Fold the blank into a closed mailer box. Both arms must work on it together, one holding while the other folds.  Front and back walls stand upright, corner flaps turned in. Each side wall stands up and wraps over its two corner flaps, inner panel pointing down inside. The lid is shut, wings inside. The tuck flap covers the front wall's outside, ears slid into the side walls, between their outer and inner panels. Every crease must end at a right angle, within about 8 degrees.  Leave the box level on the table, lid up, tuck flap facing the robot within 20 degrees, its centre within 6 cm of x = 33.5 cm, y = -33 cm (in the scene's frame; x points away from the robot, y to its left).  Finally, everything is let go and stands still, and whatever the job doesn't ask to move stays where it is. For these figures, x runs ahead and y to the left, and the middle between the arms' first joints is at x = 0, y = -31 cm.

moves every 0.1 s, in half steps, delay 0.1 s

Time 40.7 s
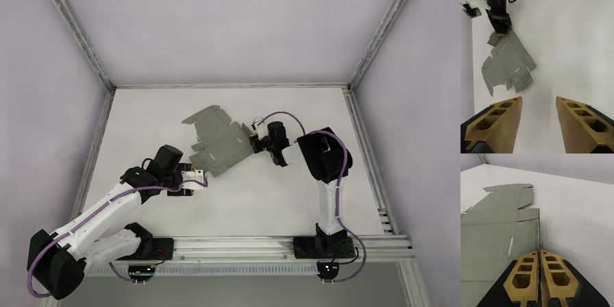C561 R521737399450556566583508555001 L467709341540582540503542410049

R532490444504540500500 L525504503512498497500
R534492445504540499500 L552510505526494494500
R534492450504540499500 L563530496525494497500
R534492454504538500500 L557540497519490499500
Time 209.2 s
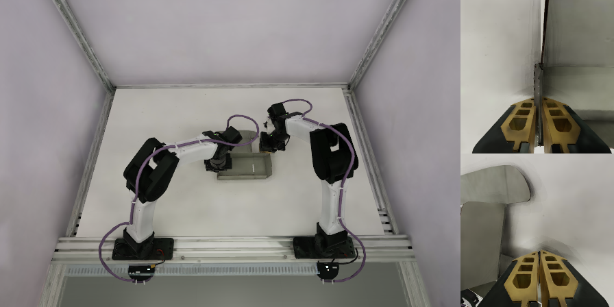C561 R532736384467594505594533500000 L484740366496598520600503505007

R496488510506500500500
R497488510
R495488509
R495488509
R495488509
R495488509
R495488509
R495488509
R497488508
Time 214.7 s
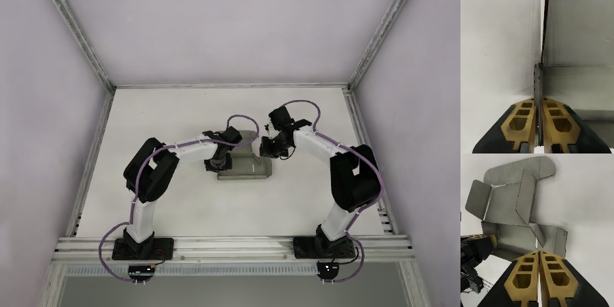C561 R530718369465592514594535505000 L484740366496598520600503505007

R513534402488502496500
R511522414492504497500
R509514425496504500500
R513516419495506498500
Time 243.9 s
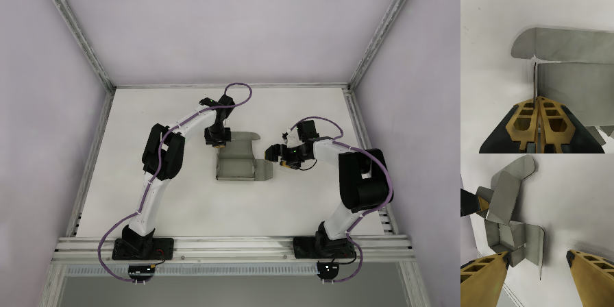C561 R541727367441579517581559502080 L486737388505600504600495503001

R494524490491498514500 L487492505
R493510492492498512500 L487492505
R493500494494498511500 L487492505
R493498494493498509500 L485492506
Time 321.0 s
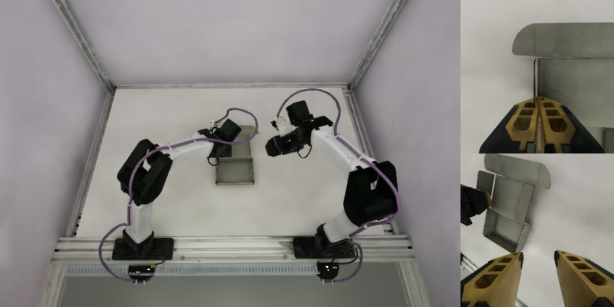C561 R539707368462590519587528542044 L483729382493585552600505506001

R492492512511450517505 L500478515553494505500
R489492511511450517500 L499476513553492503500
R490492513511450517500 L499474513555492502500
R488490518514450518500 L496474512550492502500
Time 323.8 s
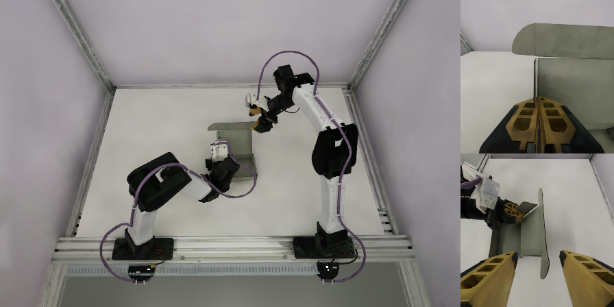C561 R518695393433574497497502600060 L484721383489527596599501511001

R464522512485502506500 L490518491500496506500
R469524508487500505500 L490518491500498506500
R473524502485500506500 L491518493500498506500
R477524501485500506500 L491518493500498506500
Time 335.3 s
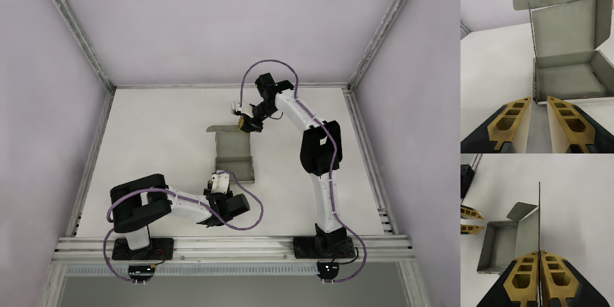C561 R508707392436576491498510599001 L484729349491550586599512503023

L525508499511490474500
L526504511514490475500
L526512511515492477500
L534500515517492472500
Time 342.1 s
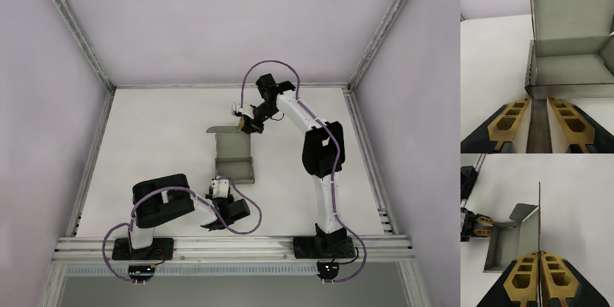C561 R508704389436576491497509600001 L485740350491548587600507507023

R503474458513502499500 L526478511507498486500
R505486459513504499500 L524478512507498486500
R504486462514504499500 L526478511507498486500
R503486464519504499500 L526480511507498486500
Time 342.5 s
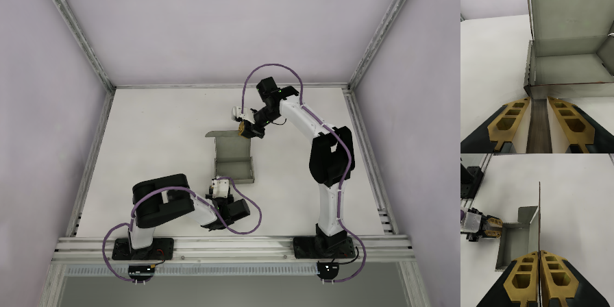C561 R508701382435576493496505600001 L485740350491548587600507507023

R503490464519504499500 L526480511507498486500
R504492462519504499500 L524478512507498486500
R503494464519504499500 L524478512507498486500
R503500464519504499500 L526480511507498486500
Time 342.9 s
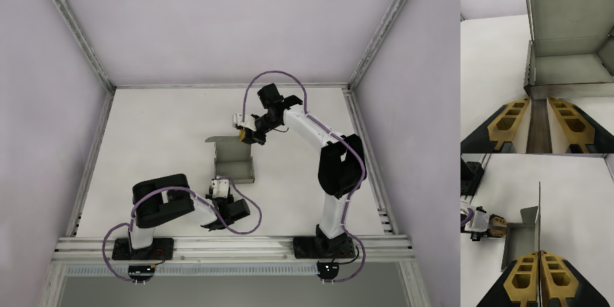C561 R508700375435576499495498600001 L485740350491548587600507507023

R504504466519504499500 L526480511507498486500
R504506466519504499500 L526480511507498486500
R504508466519504499500 L526478511507498486500
R503512469519506499500 L526478511507498486500
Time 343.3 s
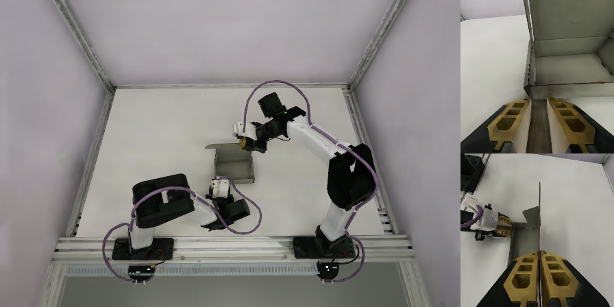C561 R508700368435576503495491599001 L485740350491548587600507507023

R503516471519506499500 L524480512507498486500
R505516474519506499500 L524480512507498486500
R506516476522506500500 L524480512507498486500
R505516481522508500500 L524480512507498486500
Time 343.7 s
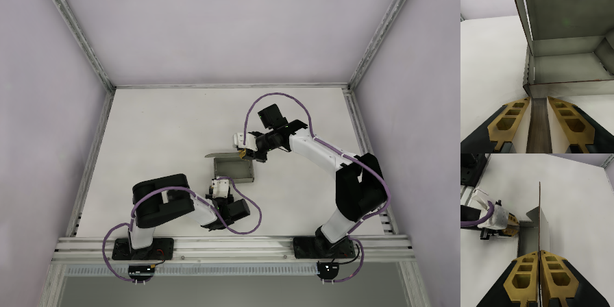C561 R508703361434575507494486599001 L485740350491548587600507507023

R506514483522508500500 L523480510506498487500
R506514487522508500500 L505466502503498481500
R504514490522508500500 L484452493499498477500
R504516490522508500500 L468452485497498475500
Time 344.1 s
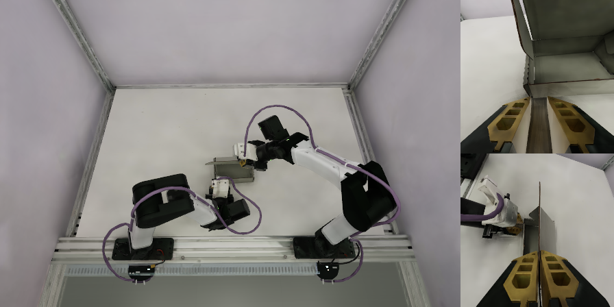C561 R509707356435575511493480598001 L484739349491549587600506507023

R505516491520510501500 L461454483494496474500
R505516491520510503500 L462464485494496474504
R506516493522510502500 L459472484492496475500
R504510500518508502500 L462470485494496474505
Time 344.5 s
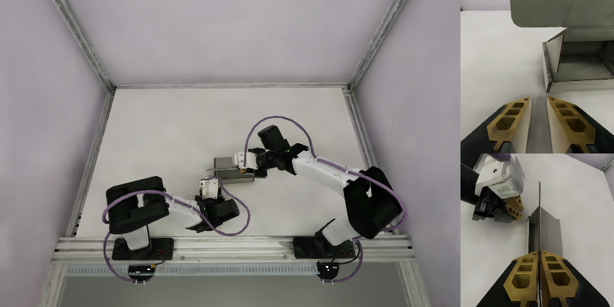C561 R509711352435574515493475596001 L476736345495554584600500506025

R504502509514508503500 L466468485493496473500
R503494514512508502500 L471466492493498473505
R505494513510508503500 L473466498492498473500
R506496510509508501500 L477464503490500474505
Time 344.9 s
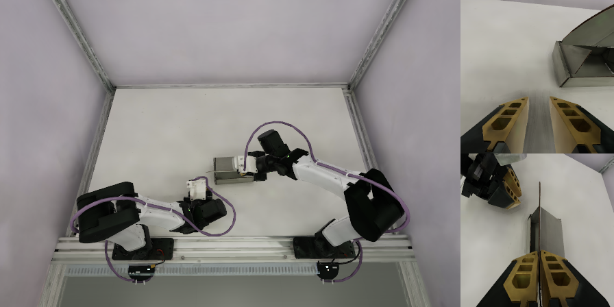C561 R509712351435574518493471596001 L469733342499559581600492506030

R506498509509508501500 L482464503488502475500
R506498509509508501500 L484466502489504477500
R506498509507508501500 L482468498487506477500
R507498508507508501500 L481470497487508479505
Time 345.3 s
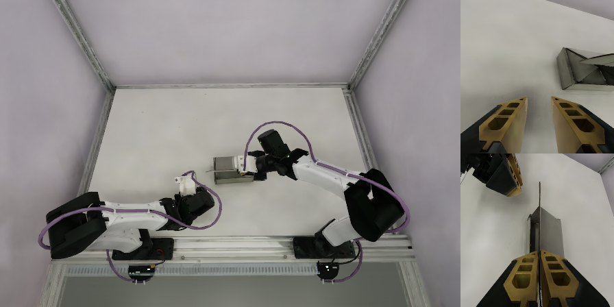C561 R509712351435574518494471595001 L464729342505564576598481509034

R507498506507506501500 L481468497487508479505
R507498506507506501500 L500464506497520488500
R507498506507506501500 L517460515509532496500
R507498506507506501500 L520470512512544508500
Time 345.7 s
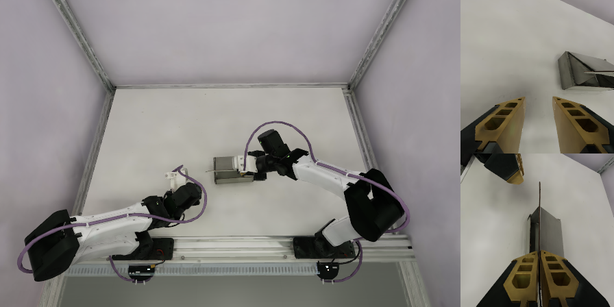C561 R509712351435573518494471595001 L461726342512568572596475507038

R507498506507506501500 L517474510513548516500
R505496507506506500500 L518466512515550516500
R503494507504506500500 L518464512514550518500
R500494506 L519458514516550519500
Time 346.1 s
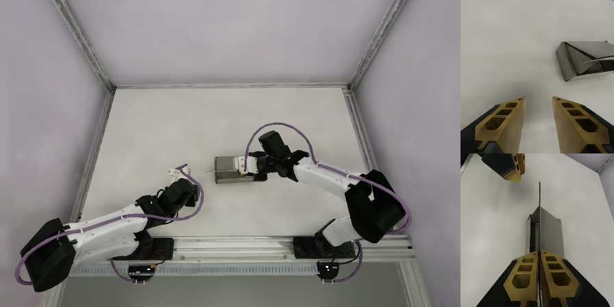C561 R509712351435573521495469595001 L460727343519571568598486488038

R501498504 L521452515516552519500
L522448517517552517500
L526442522520552513500
L528446521520552513500
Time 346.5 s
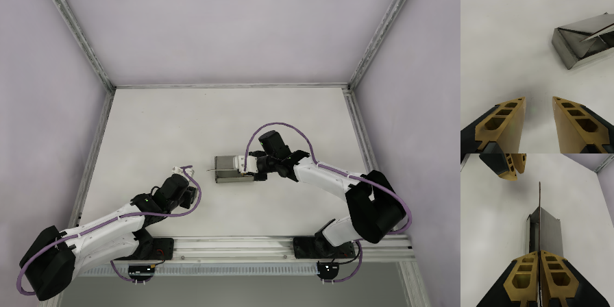C561 R509712352435573521496469595001 L458727342522575563594500466038

L528452521519554514500
L526456522517554515500
L527460524515554516500
L527456524519554514500
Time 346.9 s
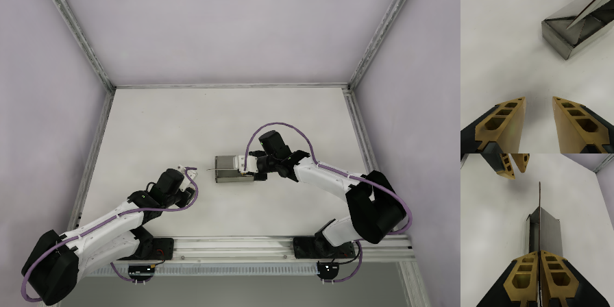C561 R510712352435573522497468595001 L458728342526578557583511446038

L527450524520556513500
L526444526523554510505
L526442526523554510505
L526444526524554512500
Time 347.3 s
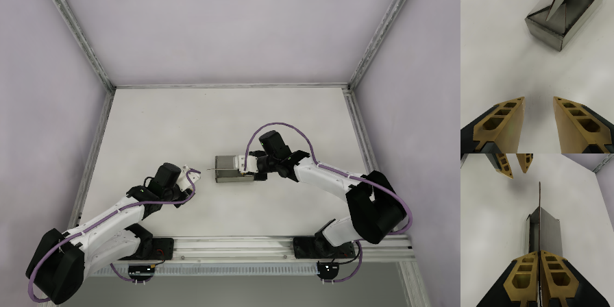C561 R510712352435573522497468595001 L458727343530581551567520428041

L525446525522556513500
L523446525522554513500
L521448526522554513500
L520448524522554513500
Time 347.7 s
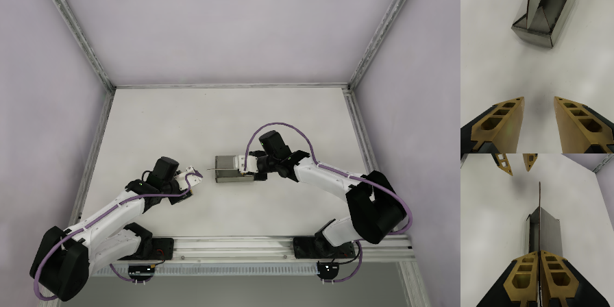C561 R510712352435573522497468595001 L458726343533583545545528415042

L519450525522554513500
L519450525522554513500
L518452523522554513500
L519452520522540506500
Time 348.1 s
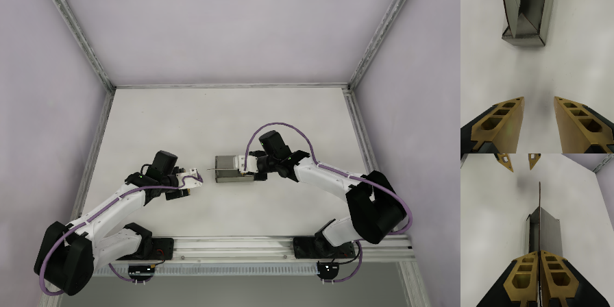C561 R510712352435573522497468595001 L459724344534585540520534408042

L519454520521526498500
L519456520519514493500
L520456522516508491500
L520456522515506490500
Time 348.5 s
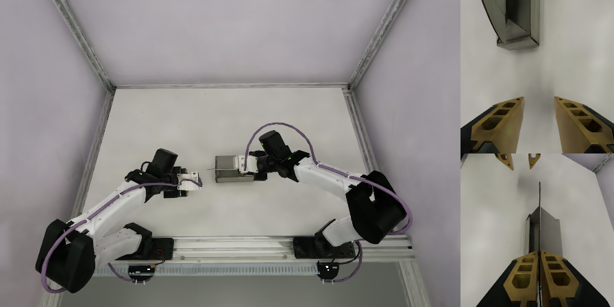C561 R510712352435573522497468595001 L459724344534586537507537407042

L520456522515504488500
L520454524515504488500
L519454525515504488500
L520454524516504487500
L520454524516504487500
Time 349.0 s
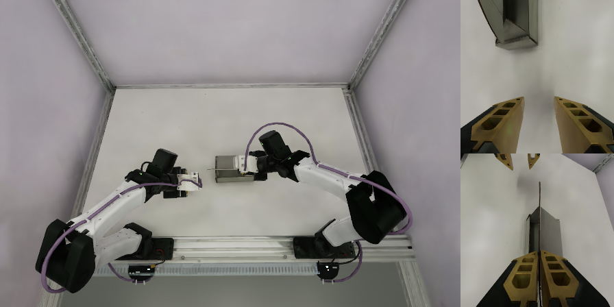C561 R510712352435573522497468595001 L458724343534587537506537407042

L519454525516504487500
L520454524516504487500
L519454525516502487500
L519454525516502487500
L519454525516502487500
L500500500500500500500
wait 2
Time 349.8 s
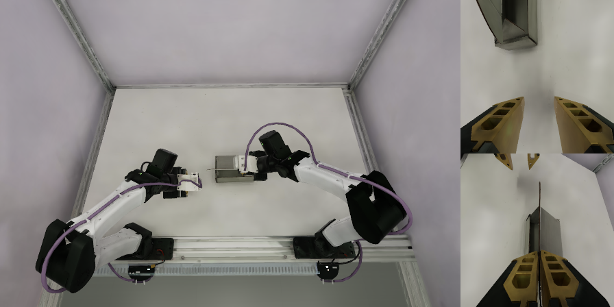C561 R510712352435573522497468595001 L458724343534587536505536407042

L503492507
L504488509507500497500
L506488510507500497500
L504488511507500497500
L504488511507500497500
L504488511507500497500
L504488511507500497500
L504488511507500497500
L504488511507500497500
L504488511507500497500
L504488511507500497500
L504488511507500497500
L504488509507500497500
L504488509507500497500
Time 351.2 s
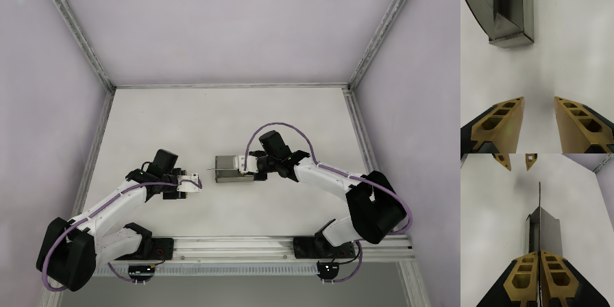C561 R510712352435573522497468595001 L458725342533588534505535406042

L504490509506500498500
L503494507
L502494506
L502494506
L502494506
L502494506
L502494506
L502494506
L502494506
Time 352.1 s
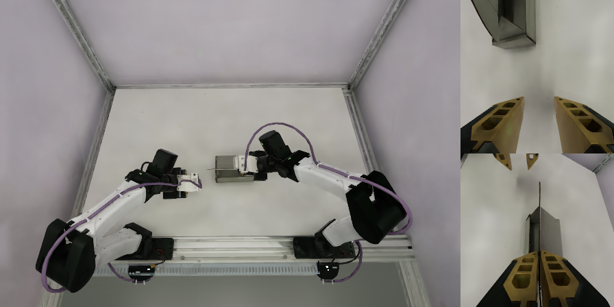C561 R510712352435573522497468595001 L458724343534587535505536407042

L502496506
L501496504
L501496502
hold
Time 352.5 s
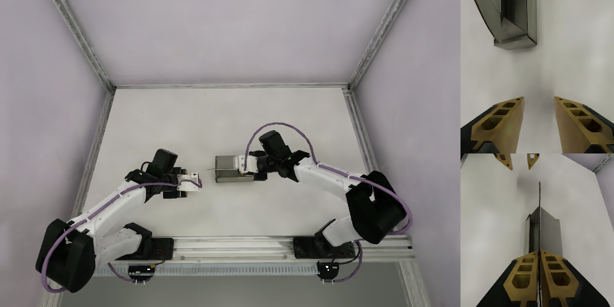C561 R510712352435573522497468595001 L458724343534587536505537407042

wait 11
L502492506503500497500
L506484510505502496500
L506484510505502496500
L507480512506502493500
R500498500 L508476514506502493500
R502498499 L510474515505502491500
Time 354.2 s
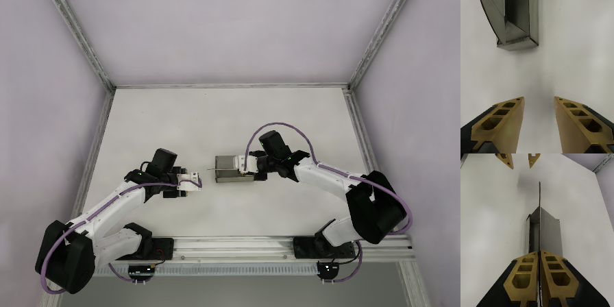C561 R510712352435573522497468595001 L458723344534586538505538408042

L513472516507504491500
L513474512505504491500
R501498497503500501500 L513474512504506490500
L514476509504504490500
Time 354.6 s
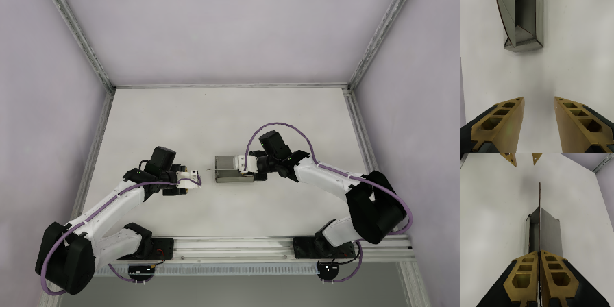C561 R510712352435573522497468595001 L459720346535585540505541409042

L513482506503504490500
R499498503 L514488503501504491500
R497498503 L513490501501504491500
R497498503 L513490501501504491500
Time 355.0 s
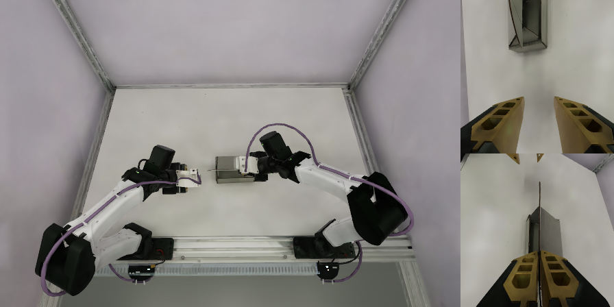C561 R510712351435573522497468595001 L459719347536584541506542410042

R497498503 L513490501501504491500
R497498503 L513490501499504492500
R497498503 L513490501499504492500
R499498503 L512492502500504494500
L510492503500504494500
L508492503500502494500
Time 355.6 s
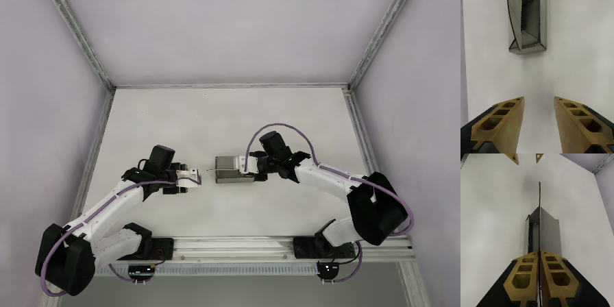C561 R510711351435572523497467594001 L459719346537583541505542409042

L508492503
L509492505
L509492505
L508492503
L508492503
L508492503
L508492503
L508492503
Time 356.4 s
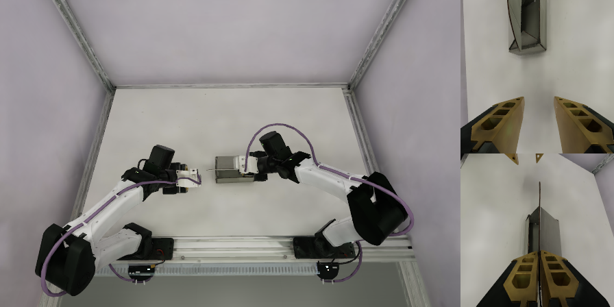C561 R510711352435572523497467594001 L459719346538583541505542409042

L508494503
L505496502
hold
hold
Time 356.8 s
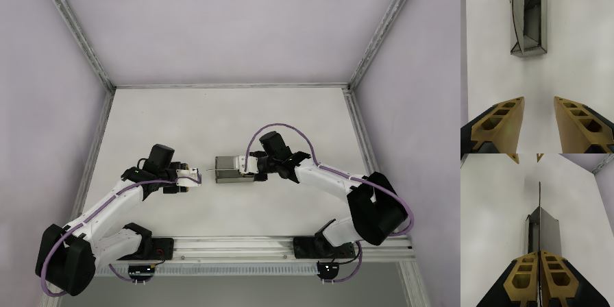C561 R510711352435572523497467594001 L460718347539582541505542409042

hold
R500510496502500499500
R500518489506500500500
R500526485509500501500
R499528486511500500500
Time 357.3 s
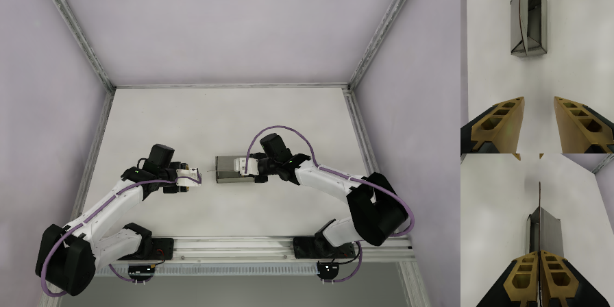C561 R510714350435572524497466594001 L460717347540582541505542409042

R496532491513500499500
R495538493513500499500
R496542495510500498500
R497546497507500497500
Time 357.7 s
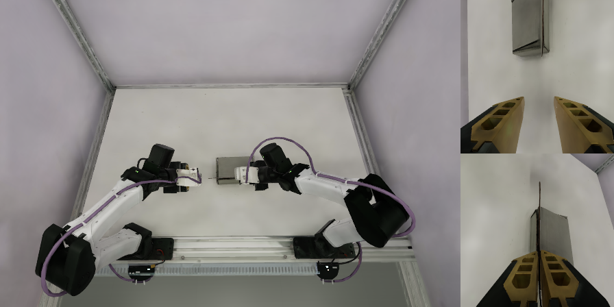C561 R511719347435572527496462592001 L461717347540582541505542409042

R494536502
R497534503505500496500
R497528503507500497500
R498530501509500496500
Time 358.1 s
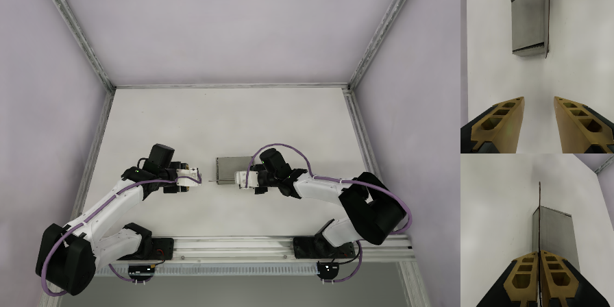C561 R511723346435570529496459591001 L461718347540582540505542409042

R497534499509500496500
R497534499509498496500
R497534499509498496500
R498520501508500499500
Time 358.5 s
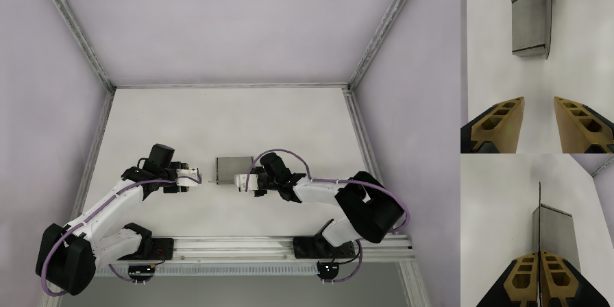C561 R511725346434568533497454589001 L461718347540582540505542409042

R498508501506500500500
R498508501
R500508500
R500508500
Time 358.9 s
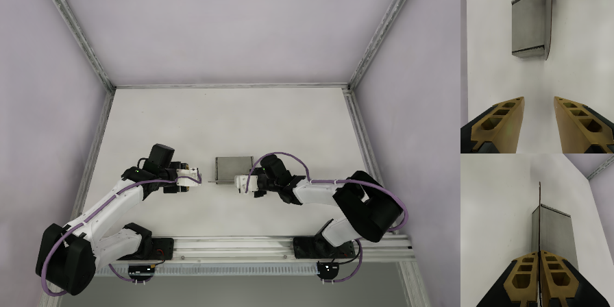C561 R510725346434566535498451587001 L461718347540582540505542409043

R500508500
R500508500
R500508500
R500508500
R498508501
R500508500
R500508500
R499508498
R499508498
R499508498
R499508498497500499540
R499508498497500499540
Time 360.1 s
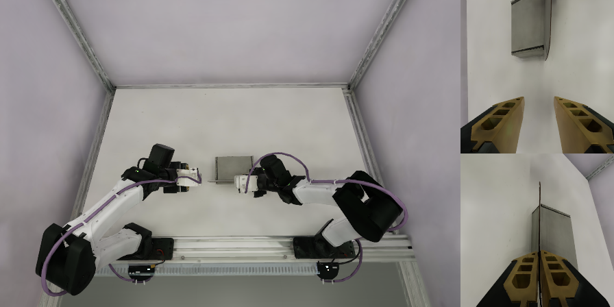C561 R510725346434566536497450587008 L461718347540582540505542409042

R500506500497500499530
R500504500497500499506
R500504500
R500504500
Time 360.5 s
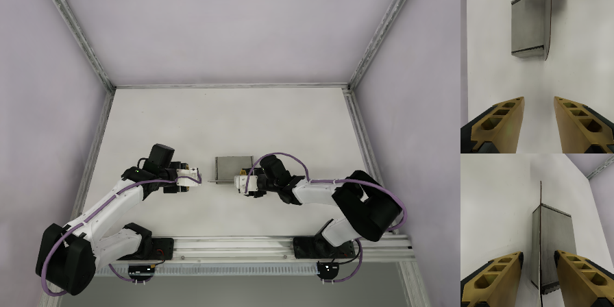C561 R510726346434566536497450587044 L461718347540582540505542409043

R500504500
R500504500
hold
hold
hold
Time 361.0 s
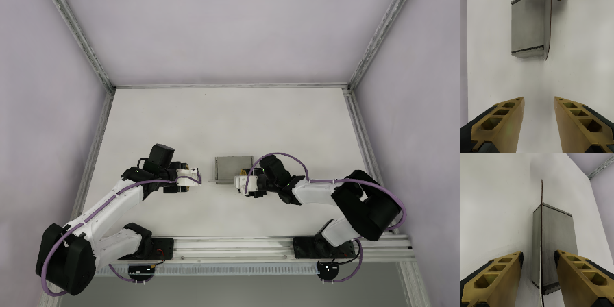C561 R510726346434566536497451587044 L461718347540582540505542409043

hold
R516494498497508493500
R533490496494514485500
R540482503497520482500
R537470511502522482500
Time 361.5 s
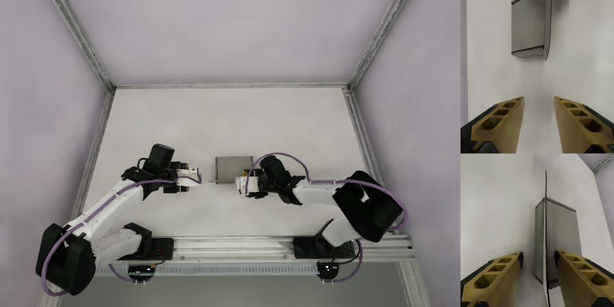C561 R513727346438570536497452588044 L461718347540582540505542409043

R538476515502524482500
R544488508500526478500
R551496503497526477500
R550496502497526477500
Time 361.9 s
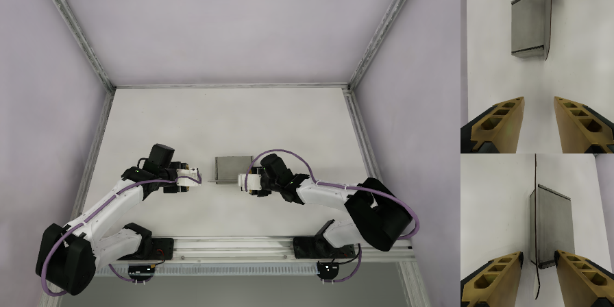C561 R517725347449575542500451587044 L461718347540582540505542409043

R538490504500520483500
R532488505501518487500
R529486503502516488500
R527486504502516488500
